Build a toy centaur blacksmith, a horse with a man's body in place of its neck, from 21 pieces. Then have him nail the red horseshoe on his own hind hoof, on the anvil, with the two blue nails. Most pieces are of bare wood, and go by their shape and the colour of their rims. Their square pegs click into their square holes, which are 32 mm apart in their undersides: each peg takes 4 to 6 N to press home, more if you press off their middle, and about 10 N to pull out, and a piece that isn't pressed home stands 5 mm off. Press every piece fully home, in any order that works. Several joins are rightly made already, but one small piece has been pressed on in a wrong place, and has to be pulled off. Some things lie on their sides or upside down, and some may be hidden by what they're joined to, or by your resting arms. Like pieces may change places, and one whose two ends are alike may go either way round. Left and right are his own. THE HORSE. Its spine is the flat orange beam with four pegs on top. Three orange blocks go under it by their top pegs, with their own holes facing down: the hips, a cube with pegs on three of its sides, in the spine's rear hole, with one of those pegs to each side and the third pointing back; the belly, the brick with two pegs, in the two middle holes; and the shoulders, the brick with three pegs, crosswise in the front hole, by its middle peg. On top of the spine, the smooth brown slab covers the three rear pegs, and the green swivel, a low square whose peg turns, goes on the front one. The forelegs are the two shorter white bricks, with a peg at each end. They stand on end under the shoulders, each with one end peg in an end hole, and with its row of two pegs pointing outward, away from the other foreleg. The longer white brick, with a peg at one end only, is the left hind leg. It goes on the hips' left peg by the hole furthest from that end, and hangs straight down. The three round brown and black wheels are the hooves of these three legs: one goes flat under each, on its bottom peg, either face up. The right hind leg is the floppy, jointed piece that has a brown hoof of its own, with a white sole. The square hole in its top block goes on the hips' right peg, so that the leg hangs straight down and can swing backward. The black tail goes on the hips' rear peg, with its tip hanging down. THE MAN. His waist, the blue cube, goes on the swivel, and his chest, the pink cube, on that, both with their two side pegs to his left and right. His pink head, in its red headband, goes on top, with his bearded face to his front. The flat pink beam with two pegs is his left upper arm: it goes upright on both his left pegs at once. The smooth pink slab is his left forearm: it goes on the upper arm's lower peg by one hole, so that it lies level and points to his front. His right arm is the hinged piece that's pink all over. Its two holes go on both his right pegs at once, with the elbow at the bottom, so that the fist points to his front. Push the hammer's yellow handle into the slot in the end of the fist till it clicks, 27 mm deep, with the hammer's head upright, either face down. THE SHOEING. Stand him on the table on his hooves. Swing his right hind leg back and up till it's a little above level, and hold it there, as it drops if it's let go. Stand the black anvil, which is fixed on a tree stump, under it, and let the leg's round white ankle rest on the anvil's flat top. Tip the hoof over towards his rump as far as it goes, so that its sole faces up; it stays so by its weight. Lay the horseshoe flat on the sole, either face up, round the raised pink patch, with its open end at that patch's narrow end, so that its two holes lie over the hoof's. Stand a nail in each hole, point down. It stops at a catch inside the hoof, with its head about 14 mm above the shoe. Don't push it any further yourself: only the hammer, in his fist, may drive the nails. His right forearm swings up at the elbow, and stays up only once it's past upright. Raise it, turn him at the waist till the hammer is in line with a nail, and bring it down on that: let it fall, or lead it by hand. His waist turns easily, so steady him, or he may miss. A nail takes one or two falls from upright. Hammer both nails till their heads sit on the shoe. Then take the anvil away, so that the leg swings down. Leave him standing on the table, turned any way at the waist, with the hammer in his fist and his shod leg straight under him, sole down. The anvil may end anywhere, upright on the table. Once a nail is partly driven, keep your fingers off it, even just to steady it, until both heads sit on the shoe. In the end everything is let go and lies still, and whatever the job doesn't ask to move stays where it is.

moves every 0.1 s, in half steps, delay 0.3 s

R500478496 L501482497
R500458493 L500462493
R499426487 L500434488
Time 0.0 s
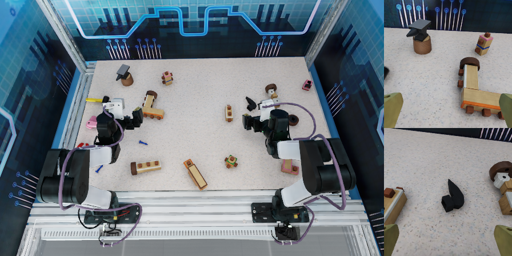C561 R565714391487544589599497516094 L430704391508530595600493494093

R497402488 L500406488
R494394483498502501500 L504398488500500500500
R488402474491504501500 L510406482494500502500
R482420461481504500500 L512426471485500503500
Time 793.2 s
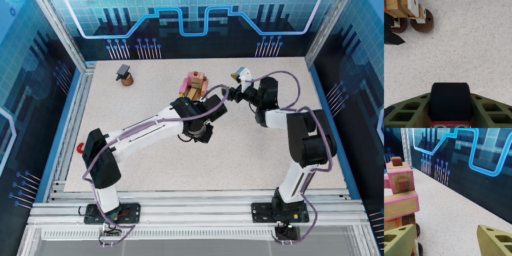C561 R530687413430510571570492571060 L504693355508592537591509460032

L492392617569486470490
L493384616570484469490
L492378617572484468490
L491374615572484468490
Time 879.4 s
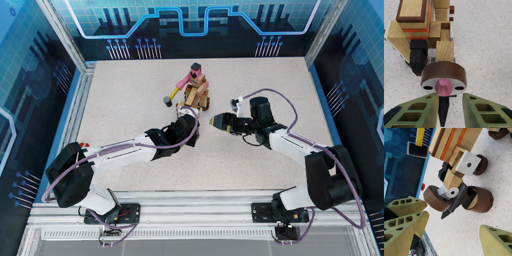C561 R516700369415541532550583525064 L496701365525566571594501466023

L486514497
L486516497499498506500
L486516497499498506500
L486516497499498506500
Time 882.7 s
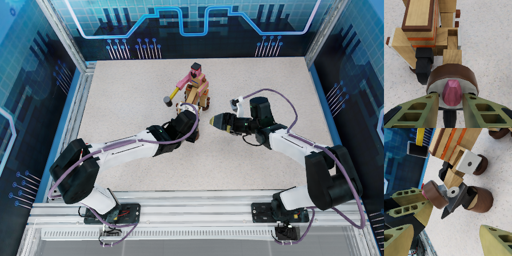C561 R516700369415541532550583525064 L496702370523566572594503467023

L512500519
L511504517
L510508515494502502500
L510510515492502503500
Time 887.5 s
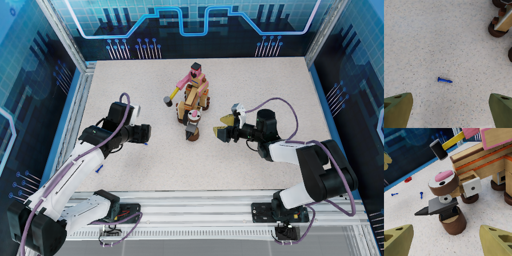C561 R519700370412522543548537580064 L444694359506580559599503487074

R501506502517496496500 L441530478489504498500
R503510501511498498500 L442530480492504498500
R503508501506498498500 L443534482489504498500
R504510500 L444538483489504498500
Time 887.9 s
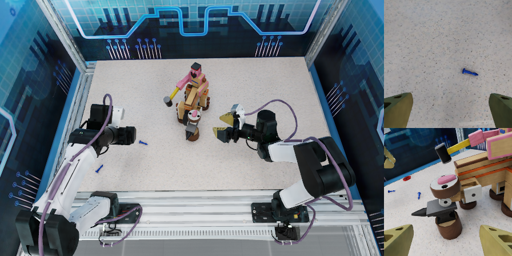C561 R518700371411518543546526585064 L429699358501584554600503494074

R504512500 L444536486489504498500
R504514500 L443534489491504497500
R503514501 L471522495497508495500
R503514501 L470520498498508497500
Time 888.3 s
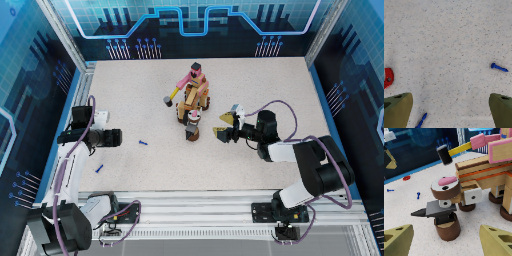C561 R518699371411517542546523586064 L415705357496587549600504501074

R503514501 L463518502501506497500
R503514501 L440524503498500497500
R503514501 L435524506499500498500
R503512501 L434518512500502500500
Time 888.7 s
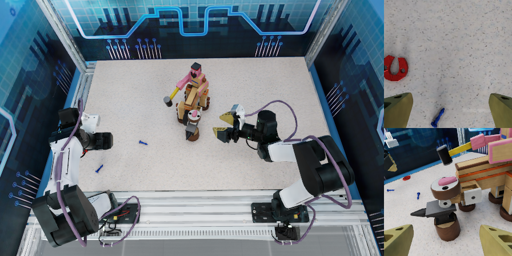C561 R518699371411517542545523586064 L405710355495591542600503504074

R503512501 L431510518504502502500
R503512501 L429508526507502503500
R503512501 L436508529508502505500
R503512501 L446506530508502505500
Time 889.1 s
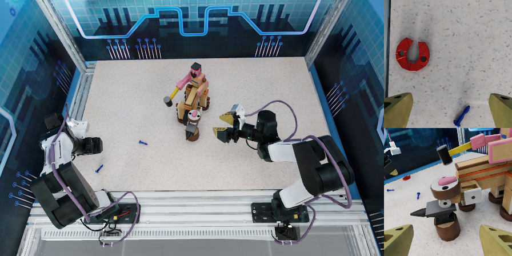C561 R518699371411517542545523586064 L393718351495594533599502511074

R502510499 L456502531510502505500
R502508499 L469492529510504505500
R502504499 L482494531512504504500
L492498531512506504500
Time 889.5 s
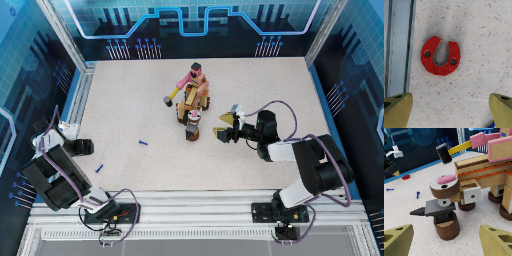C561 R518700371411517542545523586064 L383724351494596529599502514074

L493502530512504504500
L497504528509504503500
L502506525508504502500
L506510520507504500500
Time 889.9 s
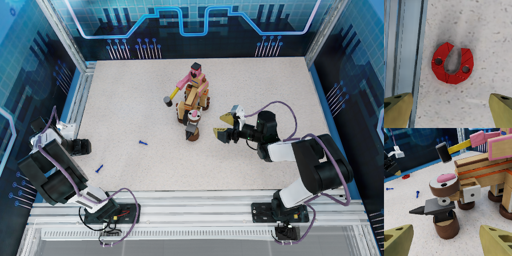C561 R518700371411518542545523586064 L379726353492595530599503515074

L507512519506504498500
L508512516506504498500
L513510513504504500500
L514504510506504498500
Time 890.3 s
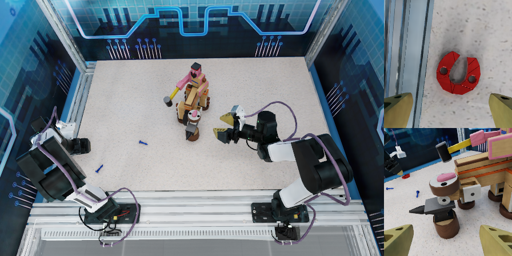C561 R518701371411518542545523586064 L378727355491595531599505515074

L513500509
L514500507
L517500508
L517500508
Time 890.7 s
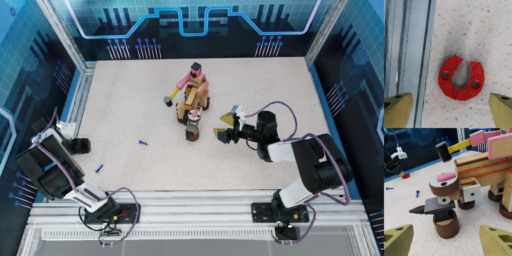C561 R518701371411518542545523586064 L377729356491594532599505515074

L516500506
L516500506
L516500506
L517500508
L517500508
L517500508
L516500506
L516500506
L516500506
L514498507
L514498507
L514498507
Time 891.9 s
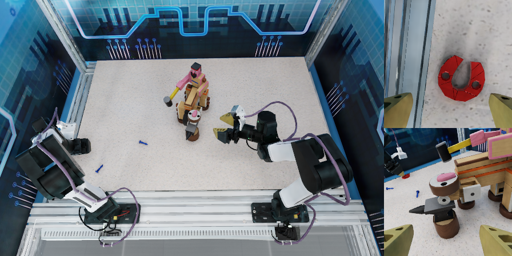C561 R518701371411518542545523586064 L377729356490594532599505515074

L514498507
L514498507
L514498507
L513496509
L509494506
L505494504
L502494503
L502494503
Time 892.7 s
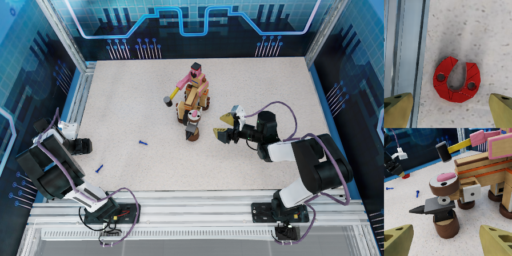C561 R518701371411518542545523586064 L378730356492594533599504513074

L506498506503502501500
L510500508502504499500
L509508511
L505512511
L501518509
L502522506
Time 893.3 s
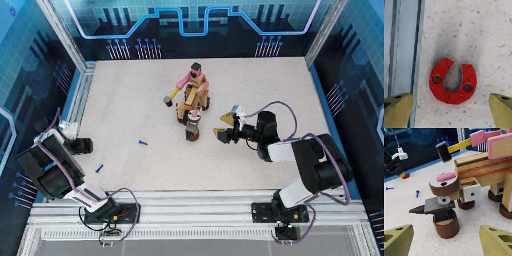C561 R518701371411518542545523586064 L379730357492594533599504512074

L501520509
L501520509
L501516509
L500510504
